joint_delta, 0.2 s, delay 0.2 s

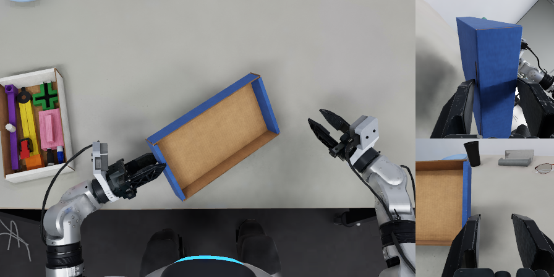R joints -12 -68 21 9 71 -2 40, 344 -205 138, 73 67 -15, 65 -74 -15, 30. L joints 5 36 16 -15 -70 53 -49, 247 104 140, 45 -88 11, -66 -25 71, 38. Camera 60 6 938, 28 1 -96, 3 -100 0

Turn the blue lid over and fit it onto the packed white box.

R500500500500500500500499 L522506513477585402438462
